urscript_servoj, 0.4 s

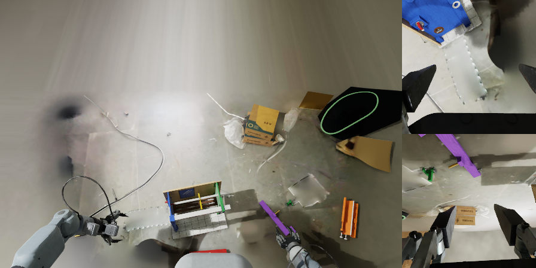R joints -47 9 -58 109 -115 -25 -28, 316 -348 179, 74 14 -65, -18 98 0, 51. L joints 38 2 36 -94 -11 -31 38, 299 379 254, 12 -54 -83, -94 20 -27, 100. Camera 41 14 1564, 50 2 -87, 1 -100 -2
servoj([-0.8286, 0.1558, -1.0147, 1.9084, -1.9996, -0.4281, -0.4922]) # right
rq_move(127) # right
servoj([0.6663, 0.0398, 0.6304, -1.6469, -0.1907, -0.5427, 0.6615]) # left
rq_move(3) # left

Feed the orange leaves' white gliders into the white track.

servoj([-0.8268, 0.1576, -1.0070, 1.8378, -1.9359, -0.4232, -0.5066]) # right
rq_move(129) # right
rq_move(0) # left
